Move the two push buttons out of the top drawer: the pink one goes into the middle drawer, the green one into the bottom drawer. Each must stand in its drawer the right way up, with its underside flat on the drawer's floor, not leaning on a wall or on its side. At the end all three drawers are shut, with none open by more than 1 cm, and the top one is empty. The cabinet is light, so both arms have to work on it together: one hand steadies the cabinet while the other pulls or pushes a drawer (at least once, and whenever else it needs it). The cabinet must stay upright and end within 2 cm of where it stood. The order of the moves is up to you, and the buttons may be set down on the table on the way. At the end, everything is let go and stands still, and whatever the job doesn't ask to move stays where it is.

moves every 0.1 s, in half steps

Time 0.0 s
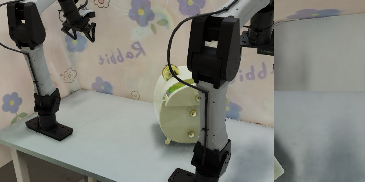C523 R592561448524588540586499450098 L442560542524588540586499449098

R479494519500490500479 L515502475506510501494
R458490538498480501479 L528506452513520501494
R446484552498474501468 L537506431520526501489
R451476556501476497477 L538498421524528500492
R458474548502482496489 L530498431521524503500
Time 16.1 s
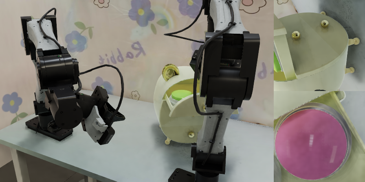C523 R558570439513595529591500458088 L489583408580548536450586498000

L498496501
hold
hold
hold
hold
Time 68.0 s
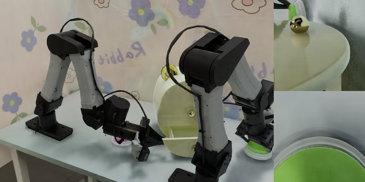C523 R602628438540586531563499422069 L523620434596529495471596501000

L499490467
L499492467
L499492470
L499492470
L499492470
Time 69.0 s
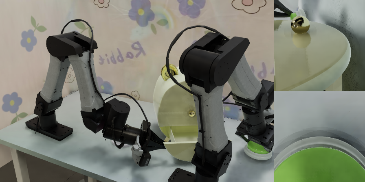C523 R602628438540586531563499422069 L523620428596528495472596501000

L498492487
L499494491
L499496496
hold
hold
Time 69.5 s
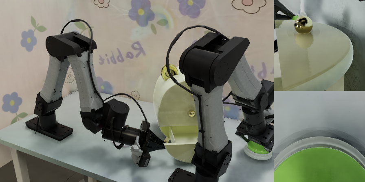C523 R602628438540586531563499422069 L523619427596527494473596499000

hold
R493474497502494499500 L480496499
R484448494502486499500 L461494500
R484418499505478497500 L453494498502496503500
R492400506509474492500 L454488500502490503500
R495418511510476490500 L470480509501486502500
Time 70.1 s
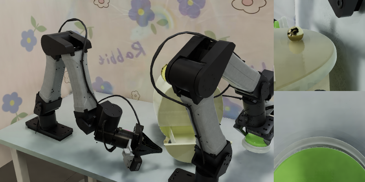C523 R597618435537587533569499428069 L516620423595530493470595501000

R481426511510472493500 L482482510503476505500
R465430505508468497500 L492482506507468510500
R471438508508470497500 L502470499502470503500
R463442513510466493500 L508452494498466497500
R445452511509462496500 L508456494501462502500
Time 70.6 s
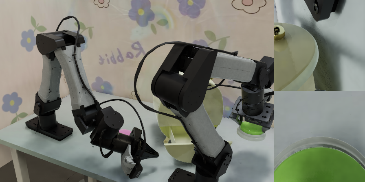C523 R589608434530586541581499441069 L514621419590542509458590507000

R449462511508468497500 L508460497499466498500
R445460516511464495500 L508462494497466495500
R431462516509460496500 L505478497501464502500
R437470514508466497500 L503488498503468501500
R435472515509468496500 L505490497498470497500
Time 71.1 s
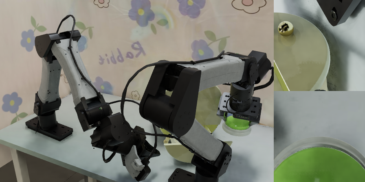C523 R577602434524584549591499459069 L515616414585546526451587503000

R427480514508470497500 L506494501501472497500
R430486511506474501500 L507496503501476497500
R436496505504484502500 L506496505498484494500
R442506501501490504500 L504498509498490494500
R447510497499496503500 L502502513502492496500
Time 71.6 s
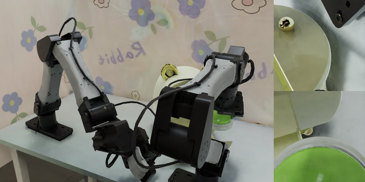C523 R562598436515580558597497478069 L515615412582547533451587497000

R458520495496500505500 L500502514505494497500
R477522491493506505500 L502502513506494498500
R486522490493508505500 L500504514506496498500
R485522493495506503500 L501504512506496498500
R481522494495504503500 L501502509
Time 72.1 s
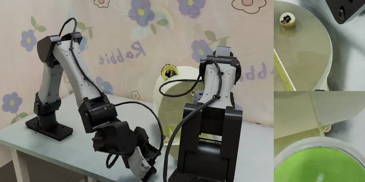C523 R556599436513580558598498481069 L515615413582546535452588498000

R483520492495504503500 L501504509
R485518493495504503500 L502502506
R485520493494504502500 L501502504
R485520493494504502500
R493520493494506502500
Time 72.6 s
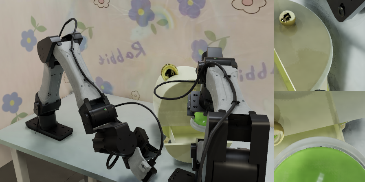C523 R552600436511580559599499483069 L515615414582545536452588498000

R500518493496508501500
R503516493496506501500
R501516494496504501500
R501516494494504502500
R501516494494504502500
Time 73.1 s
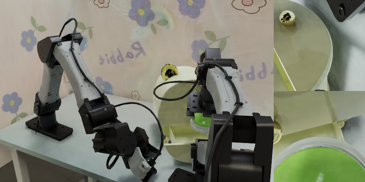C523 R552600435512580558598499481069 L515615414582545536452588498000

R501514497
R501510497
R500506500
hold
hold
R496516508502496499500
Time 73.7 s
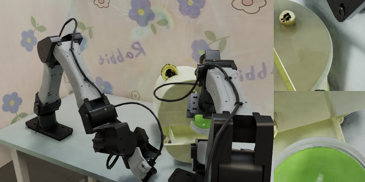C523 R552602435512581557598500480069 L515615414582545536452588498000

R493530515503494498500
R491536518506492498500
R491532518509494499500
R491528511509494499500
R492526506511496498500
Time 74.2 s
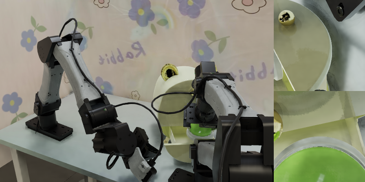C523 R550611438509580559599499486069 L515615414582545536452588498000

R492524503512498499500
R495522503513498498500
R498520504512500499500
R499516506507500500500
R501508504
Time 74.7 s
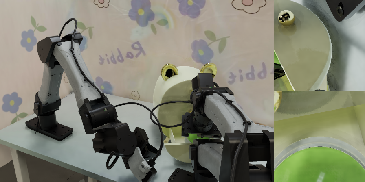C523 R549617437509578561599499487069 L515616414582545536452588498000

R500506507503498501500
R498506508500496500500
R497504507
R496510505496492501500
R497512507493490500500
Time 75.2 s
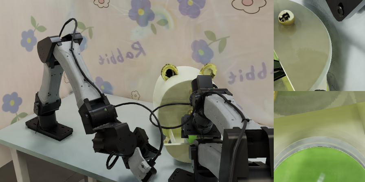C523 R549619438508580560599498488069 L515616414582545536452588498000

R497510507494492502500
R496504505497492502500
R496498505
R496498505
R498498504
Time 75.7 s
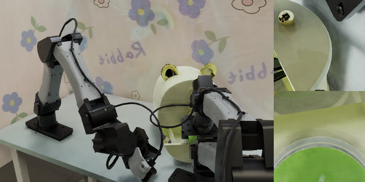C523 R549620438507581558600498491069 L515616414582545536452588498000

R498498504
R497498502
hold
hold
hold
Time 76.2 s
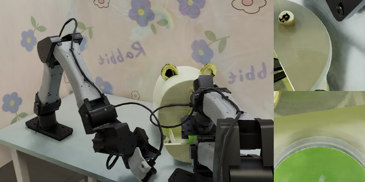C523 R549620438506581558600499492069 L515616414582545536452588498000

hold
hold
hold
hold
hold
hold
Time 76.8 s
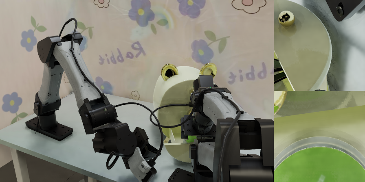C523 R548620438505581558600499493069 L515616414582545536452588498000

R503498501499502498514
R503498501499502498513
R503498501502502499508
R501496502
hold
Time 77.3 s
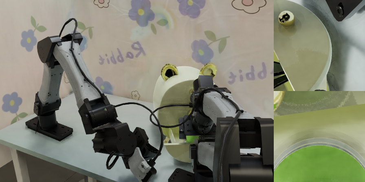C523 R548620438505581558600499492081 L515616414582545536452588498000

hold
R503496501
R501498502
R504486499506506498500
R506476498513510498500
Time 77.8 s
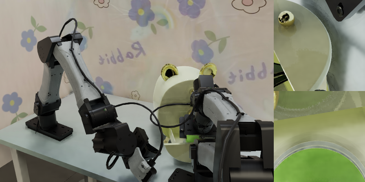C523 R549619438507580560599499490081 L515616414582545536452588498000

R508458497511512498500
R513446498504512499500
R519426499497512499500
R519416496491510501500
R514414495489506502494
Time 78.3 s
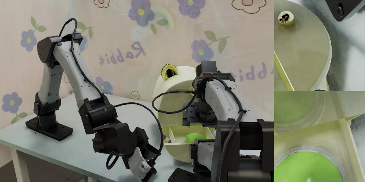C523 R552607437513580559598499481080 L515616414582545536452588498000

R505412497492498503494
R499412496494494502490
R496412498495492503488
R493412500495490503488
R492412503496490505488
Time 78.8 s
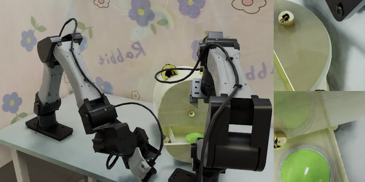C523 R553588435512582555598499480060 L515616414582545536452588498000

R492440503498490504491
R489440512502490506488
R487434516501488509488
R486418526505486511488
R486442519504488509493
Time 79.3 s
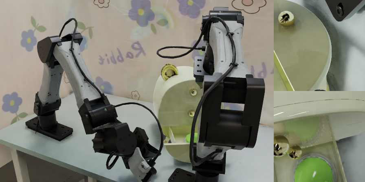C523 R553573438508581558599502483040 L515616414582545536452588498000

R480450531506484513488
R476450543507484514488
R475440559510482518488
R481460542506486515494
R477474552509484516488
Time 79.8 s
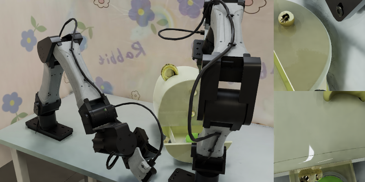C523 R550564446498579561599510489020 L515616414582545536452588498000

R473480567512484518489
R470482584514482520494
R475490559507486517500
R469492558508484519495
R466486567514484520495
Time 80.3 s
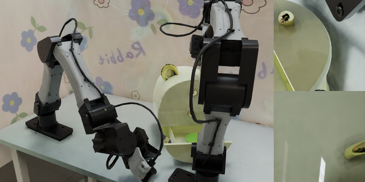C523 R548563461488573567598519496007 L515616414582545536452588498000

R462486579515482521500
R466494553505484518500
R470518548502486518495 L515506504
R472528548506486515495 L527512508
R472540544506486515500 L534516511
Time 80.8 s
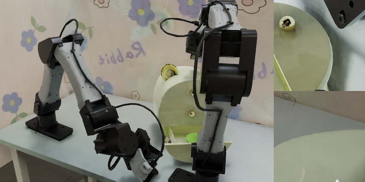C523 R546562475479565573596526504000 L517617413582545535453588498000

R473548524496488515500 L527512515
R475548510493490512500 L530510511
R478540503494492509500 L532508507
R481542501495492506500 L534508508
R483536500495492506500 L533506509
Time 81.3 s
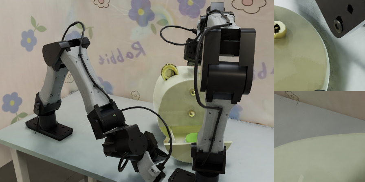C523 R545569478476565572595529505000 L522621416581545536451587499000

R483534497495492506500 L526496502
R484532494496492505500 L518490498
R484532494496492505500 L515488494
R484530494498494504500 L515486494495500496500
R485532493496494505500 L514486495495500496500
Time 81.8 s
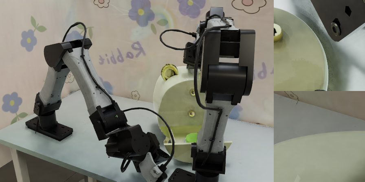C523 R545571478475563573595529506000 L523621417581546536451587500000

R484532491493494505500 L514486495495500496500
R484532491491494504500 L512488497
R484532491489494505500 L508490497
R484532491489494505500 L503494498
R484532491489494505500
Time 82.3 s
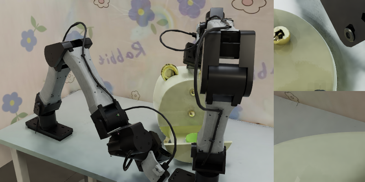C523 R545571478476563574595529507000 L524620416582546535452588499000

R484532491489494505500
R485532493489494505500
R485530493489494505500
R487530492489494505500 L501498512
R487532492489494505500 L501500523
R485530493491494504500 L497502538
R485530493491494504500 L491504550
R487532492489494505500 L489494561
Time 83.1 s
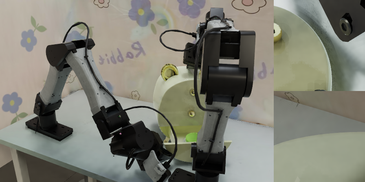C523 R544571478476562574595529507000 L525623421582546535452588498000

R487532492489494505500 L488482571
R485530493489494505500 L487482584
R487532492489494505500 L488482588
R487530492489494505500 L489482583
R485530493489494505500 L489482573
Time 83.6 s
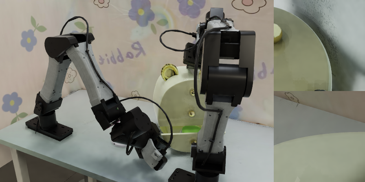C523 R544571478476562574595529507000 L525622434582546534452587497000

R485530493489494505500 L489482561
R485530493489494505500 L489484541
R487532492489494505500 L489484537
R487530492489494505500 L489484534
R487530492489494505500 L489484537
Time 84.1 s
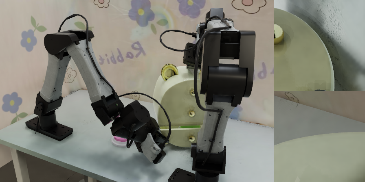C523 R544571478476562574595529507000 L524622441582547534451587498000

R485530493489494505500 L489484537
R485530493489494505500 L490484528
R485530493489494505500 L489484527
R487530492489494505500 L490484528
R487532492489494505500 L490486531
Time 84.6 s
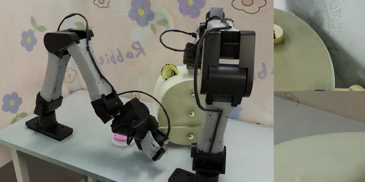C523 R544571478476562574595529507000 L524622444582547534451587499000

R485530493489494505500 L490486528
R485532493489494505500 L489486522
R487530492489494505500 L490486517
R487532492489494505500 L489486515
R485530493489494505500 L489486515
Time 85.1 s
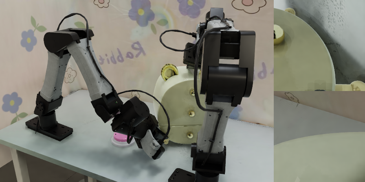C523 R544571478476562574595529507000 L524622445582547534451587499000

R485532493489494505500 L489486515
R485530493489494505500 L493488512
R487532492489494505500 L497492509
R487530492489494505500 L497498507
R485532493489494505500 L496498505
